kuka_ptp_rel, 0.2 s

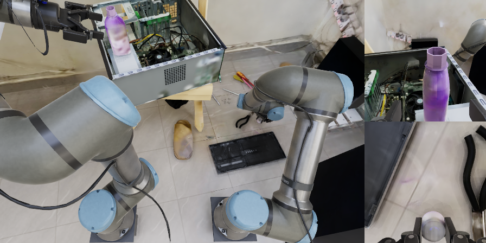R joints -104 -144 -99 -27 88 -143, 571 -513 53, -1 0 -100, 78 63 -1, 30. L joints -46 -91 -76 -153 38 146, 472 210 754, 20 -91 -37, -98 -22 0, 83. Camera -113 -17 1182, 51 -2 -86, -1 -100 2

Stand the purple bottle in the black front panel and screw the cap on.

R: PTP_REL {A1 -0.06, A2 7.16, A3 -5.42, A4 -2.11, A5 -0.02, A6 8.19}
R: GRIP(0.5)
L: PTP_REL {A1 -1.72, A2 1.22, A3 -2.85, A4 3.12, A5 -1.26, A6 -1.88}
L: GRIP(79.8)
